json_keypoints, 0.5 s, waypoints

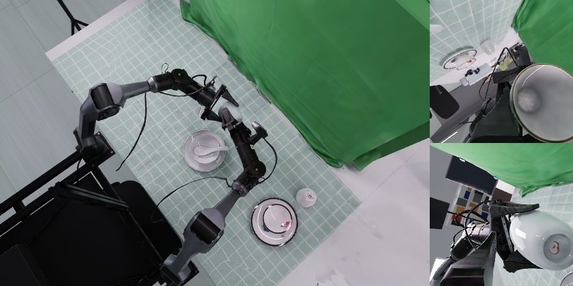R 477 -1 244, 31 94 -16, 35 -27 -90, 98. L 482 19 234, 38 -88 -28, 82 18 55, 70. Camera 195 -275 1318, 16 21 -97, 79 -61 0
{"right": {"points": [439.8, -113.5, 262.4, 456.0, 14.8, 296.5, 497.8, -16.6, 190.8]}, "left": {"points": [436.5, 124.7, 267.1, 519.0, 26.9, 258.3, 445.3, 10.8, 208.8]}}

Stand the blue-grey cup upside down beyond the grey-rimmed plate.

{"right": {"points": [444.5, -109.6, 256.0, 475.3, 8.7, 257.5, 490.5, -3.7, 216.0]}, "left": {"points": [433.7, 121.2, 275.0, 497.2, 17.5, 258.8, 456.5, 9.1, 230.9]}}
